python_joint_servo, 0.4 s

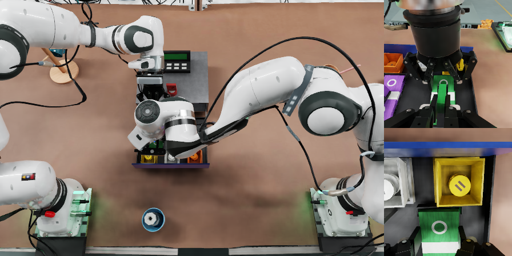R joints 43 54 39 -85 -47 129 -81, 224 177 50, 9 7 -99, 1 100 7, 54. L joints 6 45 -46 -104 0 95 136, 301 179 127, -80 3 -60, 1 100 4, 13. Camera -99 22 1033, 36 1 -93, 0 -100 -1
right.servo_j([0.748, 0.945, 0.689, -1.481, -0.814, 2.249, -1.414])
right.gripper.move(0.054)
left.servo_j([0.103, 0.780, -0.807, -1.820, -0.007, 1.655, 2.367])
left.gripper.move(0.013)

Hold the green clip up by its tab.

right.servo_j([0.746, 0.948, 0.684, -1.492, -0.815, 2.269, -1.411])
right.gripper.move(0.014)
left.servo_j([0.123, 0.801, -0.810, -1.818, -0.024, 1.650, 2.398])
left.gripper.move(0.000)
